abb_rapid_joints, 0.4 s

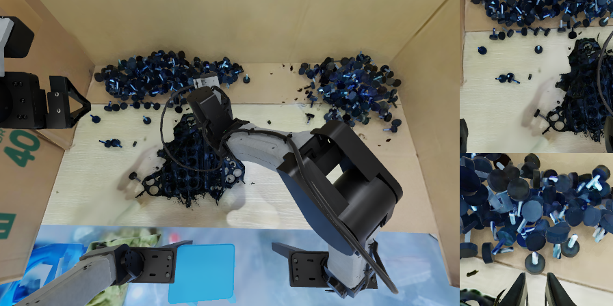R joints 42 122 72 16 23 14, 452 76 68, 82 22 -52, 27 -96 2, 15. L joints 12 76 99 -84 6 11, 272 292 320, 49 0 -87, -1 -100 -1, 98. Camera 91 1 607, 34 2 -94, 2 -100 -1
T_ROB_R: MoveAbsJ [42.5,122.3,72.1,15.8,23.1,14.0], vmax, fine, tool0;
T_ROB_R: g_MoveTo 15.4;
T_ROB_L: MoveAbsJ [12.1,75.9,98.6,-83.9,5.7,11.5], vmax, fine, tool0;
T_ROB_L: g_MoveTo 98.2;

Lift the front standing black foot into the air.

T_ROB_R: MoveAbsJ [41.1,129.4,78.0,16.9,21.8,13.0], vmax, fine, tool0;
T_ROB_R: g_MoveTo 14.4;
